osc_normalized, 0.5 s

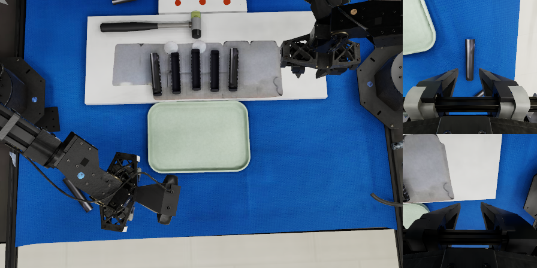R 22 -236 95, -4 0 -100, -8 -100 1, 36. L -228 170 55, 0 1 -100, -98 19 0, 36. Camera -268 10 925, 19 -1 -98, -4 -100 0

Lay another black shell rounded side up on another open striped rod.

[0.000, 0.000, 0.000, 0.000, 0.000, 0.000, -0.13, 0.000, 0.007, -0.039, 0.003, -0.004, -0.010, -0.35]
